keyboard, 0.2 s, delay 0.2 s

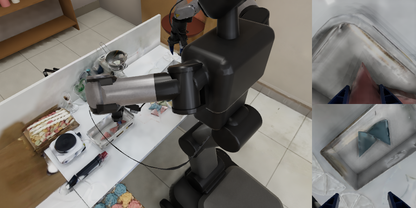R 132 847 1128, 0 100 -1, -95 0 -32, 50. L -199 971 673, 0 100 0, 4 0 -100, 30. Camera 1011, 0 77 63, 100 0 0

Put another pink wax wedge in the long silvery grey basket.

R> x1 L> z10
